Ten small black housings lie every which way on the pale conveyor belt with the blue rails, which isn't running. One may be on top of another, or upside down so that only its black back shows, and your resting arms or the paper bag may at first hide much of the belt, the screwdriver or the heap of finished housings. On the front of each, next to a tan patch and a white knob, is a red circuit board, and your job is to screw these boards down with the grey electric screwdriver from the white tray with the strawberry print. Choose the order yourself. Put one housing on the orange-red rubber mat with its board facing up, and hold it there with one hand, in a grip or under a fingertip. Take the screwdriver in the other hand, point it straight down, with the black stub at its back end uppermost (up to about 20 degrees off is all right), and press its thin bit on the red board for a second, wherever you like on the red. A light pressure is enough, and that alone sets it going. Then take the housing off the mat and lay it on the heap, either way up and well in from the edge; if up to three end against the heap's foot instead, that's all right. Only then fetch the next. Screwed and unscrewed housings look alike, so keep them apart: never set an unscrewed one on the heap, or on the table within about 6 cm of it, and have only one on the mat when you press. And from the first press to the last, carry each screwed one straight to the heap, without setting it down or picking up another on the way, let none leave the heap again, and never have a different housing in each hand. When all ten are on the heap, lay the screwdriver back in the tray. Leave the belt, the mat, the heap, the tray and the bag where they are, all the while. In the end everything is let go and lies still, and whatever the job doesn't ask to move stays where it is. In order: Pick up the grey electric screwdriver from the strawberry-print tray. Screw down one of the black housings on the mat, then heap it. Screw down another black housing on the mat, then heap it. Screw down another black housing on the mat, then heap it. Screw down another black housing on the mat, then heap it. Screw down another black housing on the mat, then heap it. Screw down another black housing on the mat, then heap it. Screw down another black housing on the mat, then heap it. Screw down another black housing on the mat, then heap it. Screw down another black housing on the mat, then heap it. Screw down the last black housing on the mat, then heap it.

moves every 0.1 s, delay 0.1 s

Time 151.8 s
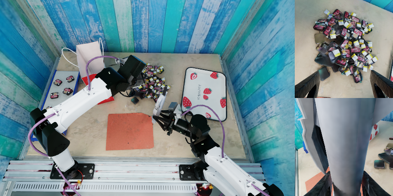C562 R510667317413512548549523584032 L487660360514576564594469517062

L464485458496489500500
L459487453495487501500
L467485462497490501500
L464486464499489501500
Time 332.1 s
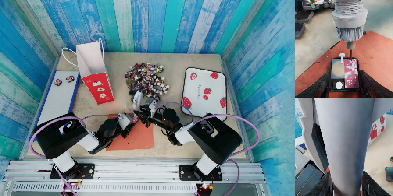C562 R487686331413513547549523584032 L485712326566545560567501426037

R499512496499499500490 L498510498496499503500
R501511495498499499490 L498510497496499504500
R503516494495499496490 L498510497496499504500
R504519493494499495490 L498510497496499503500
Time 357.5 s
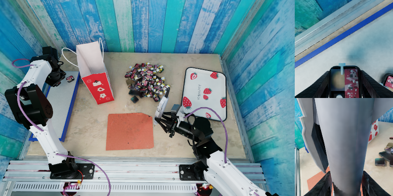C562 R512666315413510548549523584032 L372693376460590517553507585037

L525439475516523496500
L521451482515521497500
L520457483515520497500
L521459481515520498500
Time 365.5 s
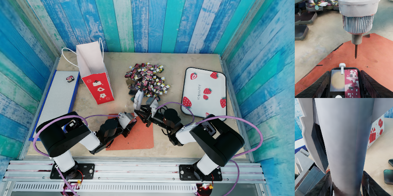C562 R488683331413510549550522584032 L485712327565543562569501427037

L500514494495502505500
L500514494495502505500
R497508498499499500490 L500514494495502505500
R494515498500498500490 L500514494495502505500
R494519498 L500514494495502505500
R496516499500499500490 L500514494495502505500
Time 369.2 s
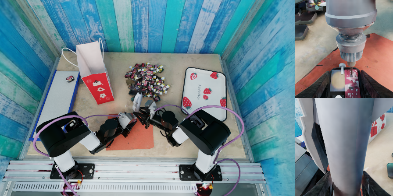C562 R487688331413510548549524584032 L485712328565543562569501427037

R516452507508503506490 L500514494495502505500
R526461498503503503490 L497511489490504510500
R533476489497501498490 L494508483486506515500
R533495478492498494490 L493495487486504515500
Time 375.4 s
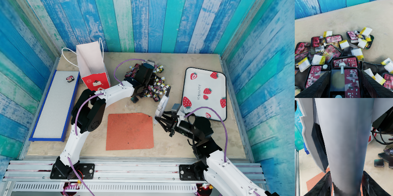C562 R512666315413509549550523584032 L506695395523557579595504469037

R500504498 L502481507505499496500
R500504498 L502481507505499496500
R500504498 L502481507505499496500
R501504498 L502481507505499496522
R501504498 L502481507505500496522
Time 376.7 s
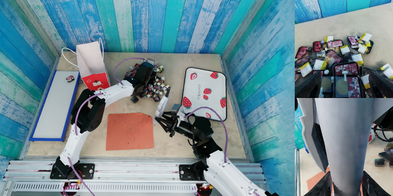C562 R512666315413510548549523584032 L506692397524555580595503470058

L496439464498509499500
L494458455495511502500
L492480449492512504500
L492496443490514507500
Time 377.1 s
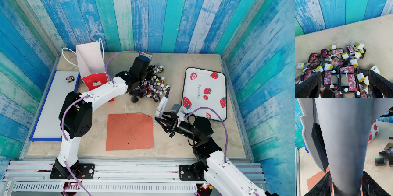C562 R512667315413510548549523584032 L503676390527555579594500467058

L492497440490514507500
L493490441491514505500
L491485441492514504500
L495484455495512502500
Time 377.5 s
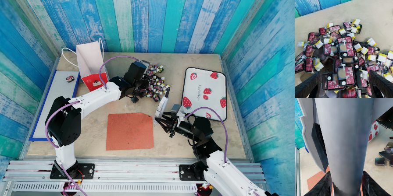C562 R512667315413510548549523584032 L498679376529564571591503460058

L492487456494512502500
L489492453493512503500
L484495445492513504500
L490491455494511503500
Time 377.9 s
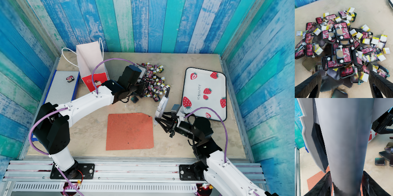C562 R512667315413510548549523584032 L493678366532569565589502454058

L488489457495512502500
L485491456494512502500
L476496449492513503500
L472494449493512502500
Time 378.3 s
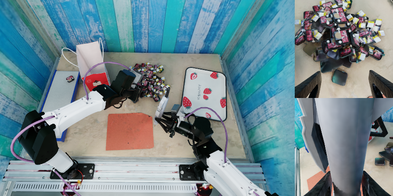C562 R512667315413510548549523584032 L488677356534573560586502449058

L471493450493512502500
L468495452493512502500
L477497464494510502500
L476499463494510502500
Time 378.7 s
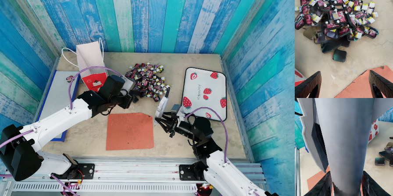C562 R512667315413510548549523584032 L480675346537575555583501444058

L473501462494511501500
L465502456493511502500
L462498456494511501500
L464498457495511501500
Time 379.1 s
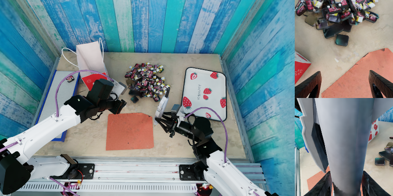C562 R512667315413510548549523584032 L470676338538578550580499440058

L464501457495511501500
L463504459494510502500
L462505460494509502500
L463505462494509502500
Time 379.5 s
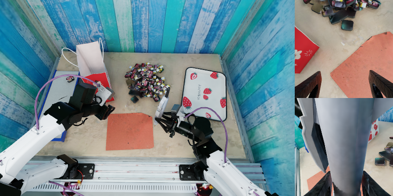C562 R512667315413510548549523584032 L456674330539579548579499438058

L462505463495508503500
L462503466495508503500
L464502467495507503500
L465503470493507504500
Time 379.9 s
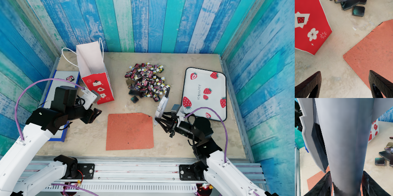C562 R512667315413510548549523584032 L443674327536580548580501440058

L466503473492507504500
L468501476491506504500
L470497483491506503500
L471497489489507502500
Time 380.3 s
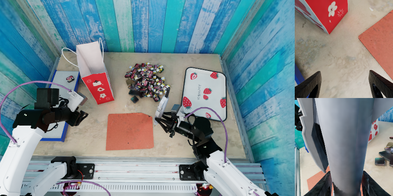C562 R512667315413510548549523584032 L426675323527585545583503444058

L471498492487507501500
L475497498488508498500
L479493503490509496500
L480491508492510495500
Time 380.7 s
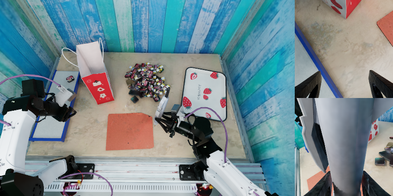C562 R512667315413510548549523584032 L411676327521591535584501446058

L492491502494509495500
L497492506496510493500
L499492511497510492500
L492491521497509491500
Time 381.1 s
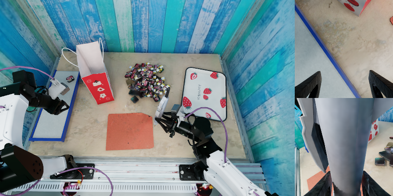C562 R512667315413510548549523584032 L403675334522593531582499443058

L498493514498508491500
L501493514499508491500
L503492517501509490500
L499492527502510490500
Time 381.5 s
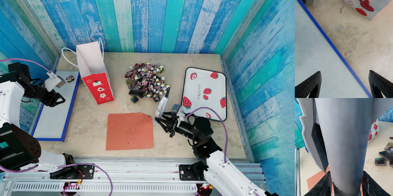C562 R512667315413510548549523584032 L396676343525592530580498440058

L503494518501508490500
L505495518502509490500
L506494521504510490500
L503494531506511490500
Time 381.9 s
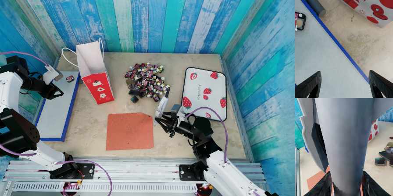C562 R512667315413510548549523584032 L392677352528591530578497437058

L506496521504509490500
L507497522505509490500
L507494526508510491500
L505494536511511491500
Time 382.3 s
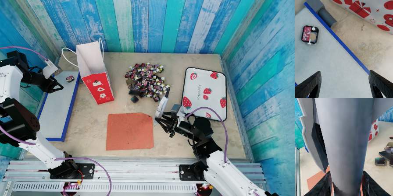C562 R512667315413510548549523584032 L389678364533588533573498432058

L507495526508509492500
L508497527508510491500
L508497531509511491500
L508499537511512491500
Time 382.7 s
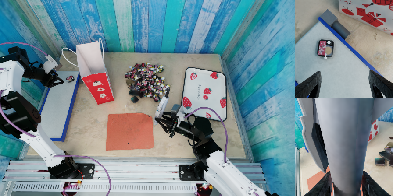C562 R512667315413510548549523584032 L386680375537585538569503428058

L509509533508511490500
L511513528505510490500
L511512524504509490500
L513507518503508491500
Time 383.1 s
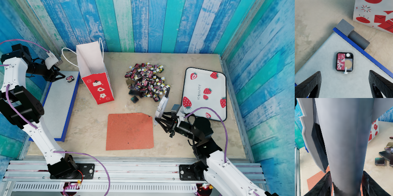C562 R512667315413510548549523584032 L384685387541581542565506424058

L515506507501507491500
L517505500500506491500
L517506496499505492500
L517507496498505492500
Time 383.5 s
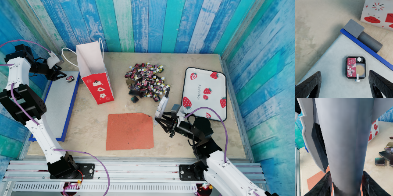C562 R512667315413510548549523584032 L383689391543580542563506423058

L517510495497505491500
L517513494496504491500
L517512494496504491500
L517509494497504492500
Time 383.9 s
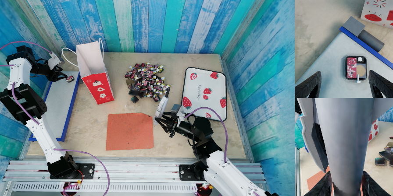C562 R512667315413510548549523584032 L382692391544580541563505423058

L517509493497504492500
L517508493497504492500
L517507493497504491500
L517505493497504492500
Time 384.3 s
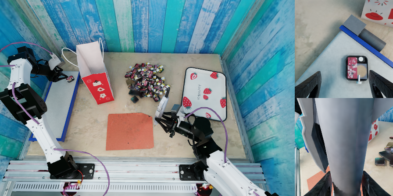C562 R512667315413510548549523584032 L382693391544580541563505423058

L517504493497504492500
L518504493497504492500
L517503493497504492500
L517503493497504492500
L517503493497504492500
L517503493497504492500
L517502493497504492500
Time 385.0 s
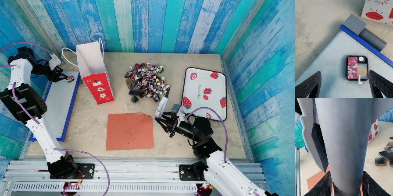C562 R512667315413510548549523584032 L382694391544580541563504423058

L515501494498504493500
L513500494498503494500
L512499494498503495500
L511499494498502495500
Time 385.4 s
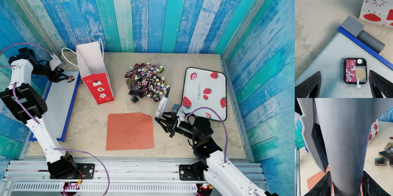C562 R512667315413510548549523584032 L384694392547579540562503422058

L511499494498502495500
L511499494497502496500
L511500494497502496500
L510500494497502496500
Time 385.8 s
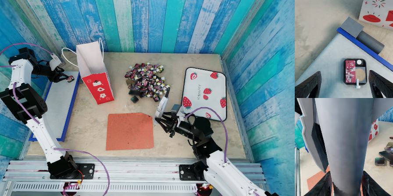C562 R512667315413510548549523584032 L384694392547578540562503422058

L510500493497502496500
L510500494497502496500
L510499494497502496500
L510500494497502496500
L510499494498502496500
L510498494498502496500
L510498494498502496500
L510498494498502496500
L510498494498502496500
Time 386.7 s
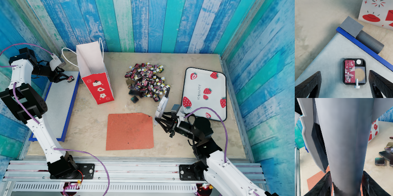C562 R512667315413510548549523584032 L384695391548578540562502422058

L510498494498502496500
L509499494498502497500
L508499495498501498500
L506499497
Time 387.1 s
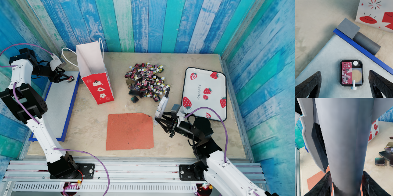C562 R512667315413510548549523584032 L385694391549578539561501421058

L504498497
L503497498
L502497498
L502497498
L505496501502499500500
L508494503505499501500
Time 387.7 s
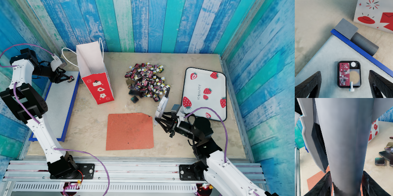C562 R512667315413510548549523584032 L386695390550578538561499421058

L507501503504499501500
L503496506506499502500
L498490509508499503500
L496489507507498503500
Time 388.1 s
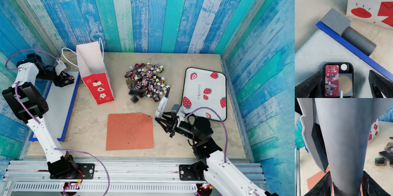C562 R512667315413510548549523584032 L389703388553578535560495420058

L495493505505498503500
L495496504503498503500
L495498502502498503500
L494501501501498503500
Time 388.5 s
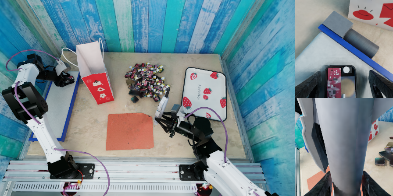C562 R512667315413510548549523584032 L389703389553576537560497420058

L494504500501498503500
L494507499500498503500
L493509498499498503500
L493509497498498504500
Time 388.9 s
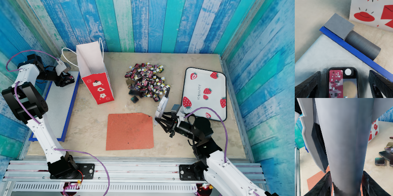C562 R512667315413510548549523584032 L389703390554575539559499420058

L493509496497497504500
L493509496497497504500
L493509496497497504500
L492509496496497504500
